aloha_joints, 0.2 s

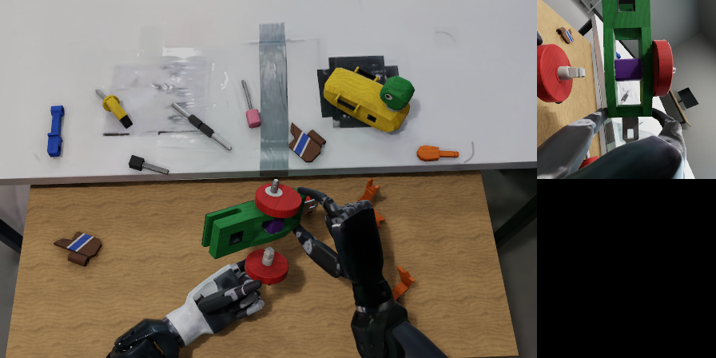R joints -21 -21 48 10 -28 -7 -50, 444 -48 109, 54 82 -19, 55 -18 81, 51, tips 0 95 172, 1 163 187, -13 98 116, -31 103 119, -51 105 116. L joints -5 7 -10 6 -48 27 -24, 361 -1 62, 29 -61 74, 76 -32 -57, 63, tips 35 80 177, 36 156 185, 37 94 119, 53 96 115, 70 102 111. Camera 126 -17 905, 42 2 -91, 4 -100 0
[-0.079, 0.131, -0.178, 0.107, -0.837, 0.465, -0.419, 0.74, 0.035, 0.080, 0.177, 0.036, 0.156, 0.185, 0.037, 0.094, 0.119, 0.053, 0.096, 0.115, 0.070, 0.102, 0.111, -0.364, -0.375, 0.841, 0.167, -0.483, -0.120, -0.869, 0.58, 0.000, 0.095, 0.172, 0.001, 0.163, 0.187, -0.013, 0.098, 0.116, -0.031, 0.103, 0.119, -0.051, 0.105, 0.116]

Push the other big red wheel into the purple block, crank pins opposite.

[-0.091, 0.141, -0.184, 0.097, -0.840, 0.455, -0.398, 0.21, 0.035, 0.080, 0.177, 0.036, 0.157, 0.185, 0.037, 0.094, 0.119, 0.053, 0.096, 0.115, 0.070, 0.102, 0.111, -0.364, -0.375, 0.841, 0.167, -0.483, -0.120, -0.869, 0.02, 0.001, 0.095, 0.172, 0.001, 0.162, 0.187, -0.013, 0.098, 0.116, -0.031, 0.103, 0.119, -0.051, 0.105, 0.116]
